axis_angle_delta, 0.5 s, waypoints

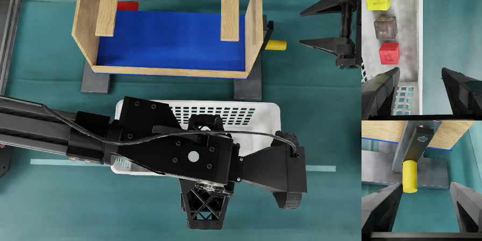R 216 -223 152, 22 79 -57, 96 -7 28, 47. L -62 -23 164, 6 1 -100, -100 0 -6, 42. Camera -130 2 690, 29 2 -96, 2 -100 -1

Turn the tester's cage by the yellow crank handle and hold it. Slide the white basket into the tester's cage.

right position: 0.2 0.2 -4.2; rotation: -0.15 0.99 0.06 17.2; gripper: 4.8
left position: 0.0 0.0 0.0; rotation: 0.99 -0.16 0.02 0.1; gripper: 4.3
